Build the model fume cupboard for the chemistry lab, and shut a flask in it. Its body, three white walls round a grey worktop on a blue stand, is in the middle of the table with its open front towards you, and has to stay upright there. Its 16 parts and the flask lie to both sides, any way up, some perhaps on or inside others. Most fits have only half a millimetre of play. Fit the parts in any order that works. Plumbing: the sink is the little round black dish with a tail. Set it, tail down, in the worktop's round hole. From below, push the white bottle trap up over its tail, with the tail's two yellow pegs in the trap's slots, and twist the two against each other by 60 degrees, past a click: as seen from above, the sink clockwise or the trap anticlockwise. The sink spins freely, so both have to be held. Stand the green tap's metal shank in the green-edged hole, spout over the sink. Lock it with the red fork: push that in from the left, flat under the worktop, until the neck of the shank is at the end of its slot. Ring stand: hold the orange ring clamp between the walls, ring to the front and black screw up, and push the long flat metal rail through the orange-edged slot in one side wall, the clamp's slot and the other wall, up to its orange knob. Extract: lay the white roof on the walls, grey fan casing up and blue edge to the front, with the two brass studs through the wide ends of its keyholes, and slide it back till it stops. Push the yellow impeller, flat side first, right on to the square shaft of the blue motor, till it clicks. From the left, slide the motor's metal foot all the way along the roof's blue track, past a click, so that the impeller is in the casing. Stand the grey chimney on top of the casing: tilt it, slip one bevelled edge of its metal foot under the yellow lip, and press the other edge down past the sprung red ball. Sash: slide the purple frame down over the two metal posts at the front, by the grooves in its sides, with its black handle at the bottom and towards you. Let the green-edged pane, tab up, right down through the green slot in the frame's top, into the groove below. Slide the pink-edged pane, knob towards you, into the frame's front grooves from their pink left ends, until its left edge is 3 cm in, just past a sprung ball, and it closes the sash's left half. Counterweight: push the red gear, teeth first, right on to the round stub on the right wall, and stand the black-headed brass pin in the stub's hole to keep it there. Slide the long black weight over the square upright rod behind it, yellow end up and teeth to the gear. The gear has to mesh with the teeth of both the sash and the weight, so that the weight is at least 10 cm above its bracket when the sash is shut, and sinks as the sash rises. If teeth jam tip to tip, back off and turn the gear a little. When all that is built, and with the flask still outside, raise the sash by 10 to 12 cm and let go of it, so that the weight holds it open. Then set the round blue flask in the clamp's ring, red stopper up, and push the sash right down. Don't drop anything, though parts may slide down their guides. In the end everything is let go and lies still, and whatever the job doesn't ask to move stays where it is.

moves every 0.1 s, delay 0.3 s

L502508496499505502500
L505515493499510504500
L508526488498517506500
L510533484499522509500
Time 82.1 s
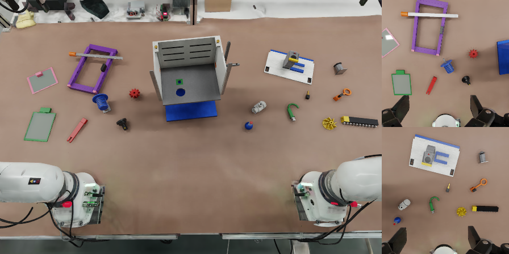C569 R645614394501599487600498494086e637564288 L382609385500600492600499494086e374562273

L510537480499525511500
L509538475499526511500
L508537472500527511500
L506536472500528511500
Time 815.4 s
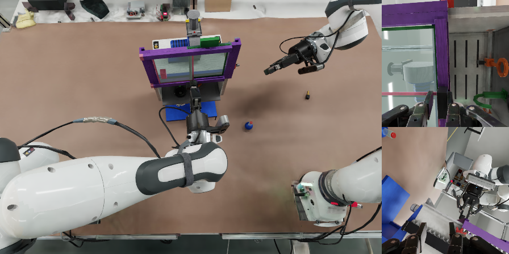C569 R577667373414521453508414449034e635578314 L500649350489494599500600506021e419577251

R539521503519478497500
R539520503519478497500
R540520504519478497500
R540520505519479497500
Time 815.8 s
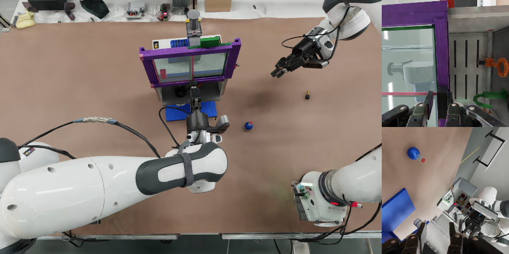C569 R588674374426534442517426435034e635582319 L500649350489494599500600506021e419577251

R540522506520479496500
R540522506520480496500
R539522506520480496500
R538521505521480496500
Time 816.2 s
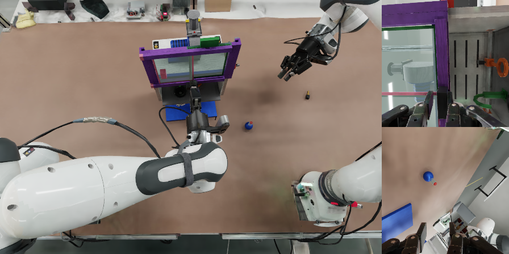C569 R600681374441549435533441426034e635583321 L500649350489494599500600506021e419577251

R538520505521480496500
R538518503521479496500
R537516500521479496500
R536514498522480496500
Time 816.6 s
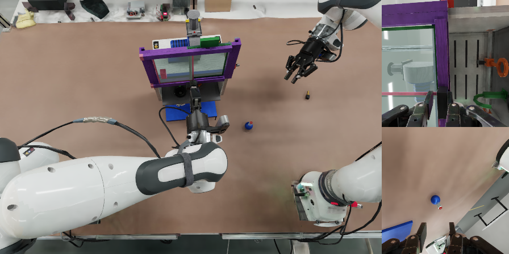C569 R611689377454563437546456423034e635583320 L500649350489494599500600506021e419577251

R536513496522480496500
R536512494522480496500
R537511493522480496500
R537511493522480496500
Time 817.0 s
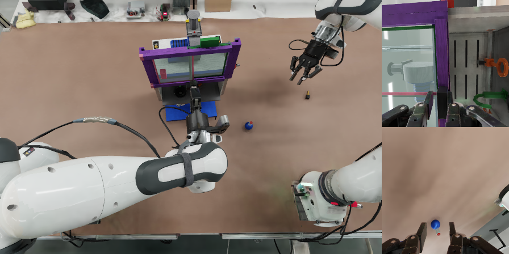C569 R622697379468576443560470426034e635581318 L500649350489494599500600506021e419577251

R537511494522479496500
R537511494522479496500
R537511494521479497500
R536510494521480497500
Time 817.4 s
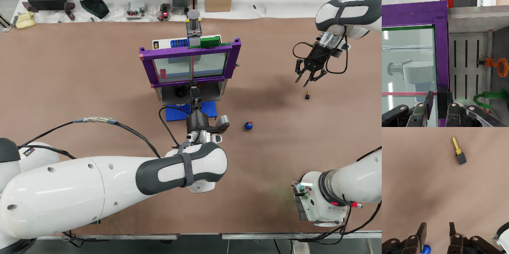C569 R631703381479586454571481432034e635577313 L500649350489494599500600506021e419577251

R534509494520481497500
R527503493516485497500
R522500493514487498500
R519498494512489498500
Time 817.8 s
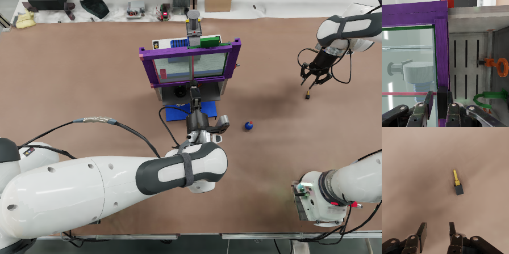C569 R642710382488594469583492445034e636574308 L500649350489494599500600506021e419577251

R517497495511489498500
R516497495510491498500
R513495495508492498500
R512494495508493498500
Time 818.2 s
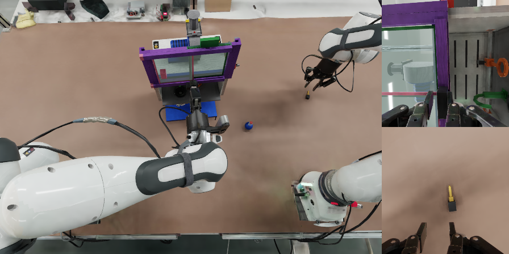C569 R648714382492598480589498455034e637572305 L500649350489494599500600506021e419577251

R511493496507493498500
R511493496507493498500
R511493496507493498500
R509492495506495498500
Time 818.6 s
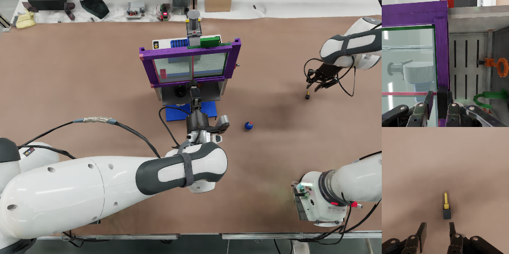C569 R652716382494599486592500461034e638571304 L500649350489494599500600506021e419577251

R506490494505496498500
R504489494503497498500
R502488495503498499500
R502488496503498499500
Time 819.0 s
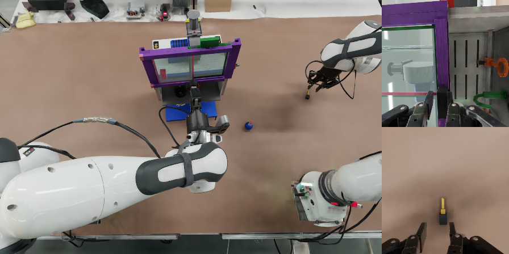C569 R654717382495599490593501464034e638571303 L500649350489494599500600506021e419577251

R502488496503498499500
R502489495502498499500
R501491496
R501495497
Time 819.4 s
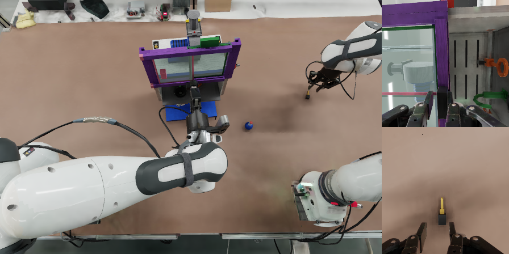C569 R654717382496599491594501465034e639570303 L500649350489494599500600506021e419577251

hold
R501502501
R501504502
R501504502
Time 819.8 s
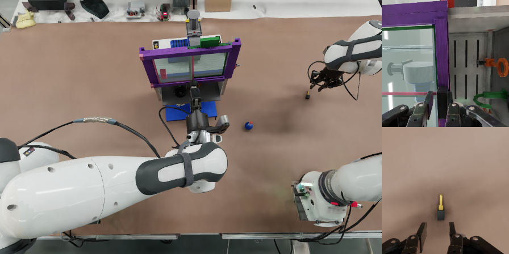C569 R654714381497600493594501466034e639569299 L500649350489494599500600506021e419577251

R501504503
R501504503
R501504503
R501504503
R501503503
R501503503
R500502503
R500500503
R500500502
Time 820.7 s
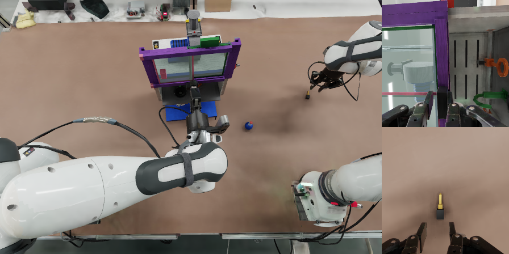C569 R654714380497600492594501466034e639569299 L500649350489494599500600506021e419577251

hold
hold
hold
hold
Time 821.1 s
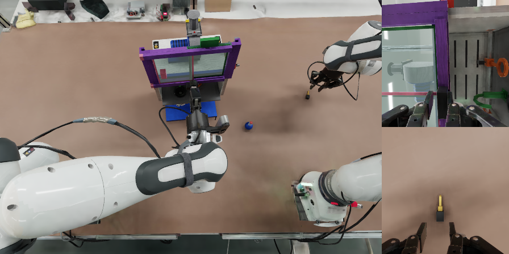C569 R655715381497600492594500466034e639569300 L500649350489494599500600506021e419577251

R499511498499502500500
R498522496498503500500
R498521496499503500500
R497526497499503501500
R496526498499504501500
R495524499500504502500
R493521500500504502500
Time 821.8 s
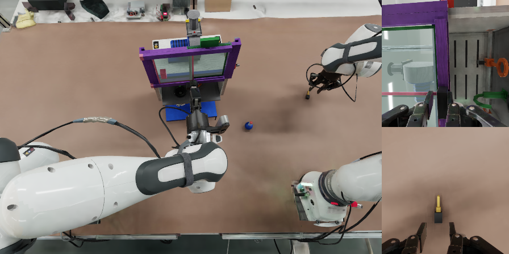C569 R655719380497600491594499466034e639570303 L500649350489494599500600506021e419577251

R493515501500504502500
R492512502501503502500
R492510503501503502500
R492510503501503502500
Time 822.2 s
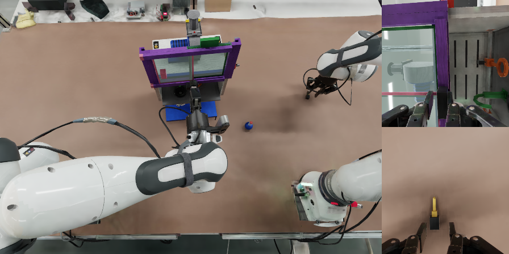C569 R656726378498599489594498465034e639573308 L500649350489494599500600506021e419577251

R492510502501503502500
R493511502501503503500
R493511502501504503500
R493508502501503503500
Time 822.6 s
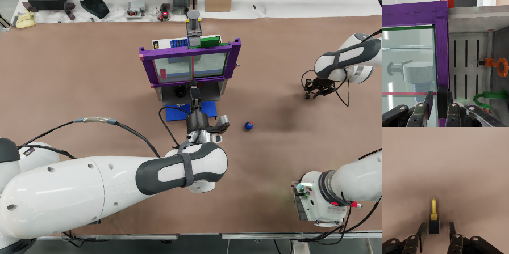C569 R656729378498599489594498466034e638575310 L500649350489494599500600506021e419577251

R494505502501503502500
R494502503501502502500
R493501503501502502500
R493500502502502502500
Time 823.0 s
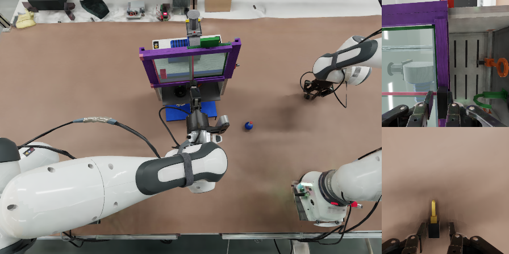C569 R655731378498599489593498464034e639576311 L500649350489494599500600506021e419577251

R493500502501502502500
R494501501
R497501500
R499500499
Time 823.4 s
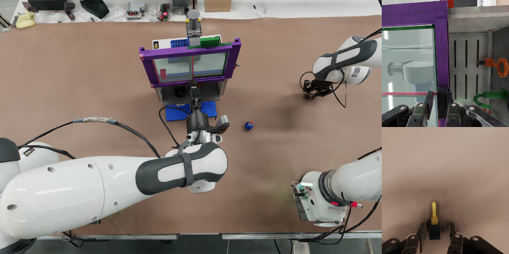C569 R655731379497599489593499464034e639576312 L500649350489494599500600506021e419577251

hold
hold
R500500499500500500466
R499500499500499500466
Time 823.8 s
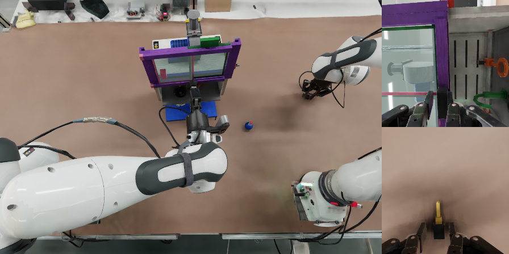C569 R654731379496599490593500462034e639576312 L500649350489494599500600506021e419577251

R499500499500499500467
R500500499500500500481
R500500499500500500484
R500500499500500500484
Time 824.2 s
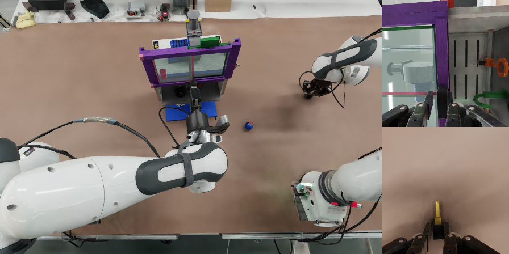C569 R654731379496599490593500463017e639576312 L500649350489494599500600506021e419577251

R500500499500500500484
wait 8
R499489499
R498477499500501501490
R485465498497503505490
R473454496494506508490
R457443495490510513490
R448438496489512515490
R443436497487513516490
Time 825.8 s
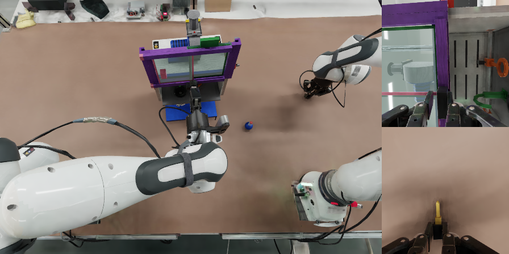C569 R652729378494599489592501462016e639575310 L500649350489494599500600506021e419577251

R443438497486514516490
R443440496486515516490
R444442496485515516490
R445442496485515516490
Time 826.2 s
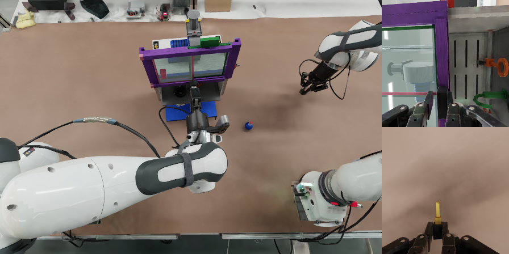C569 R637714377477595480587511452016e638571303 L500649350489494599500600506022e419577251

R445442495485514516490
R446441495485514516490
R446440495484514516490
R446440494484514516490
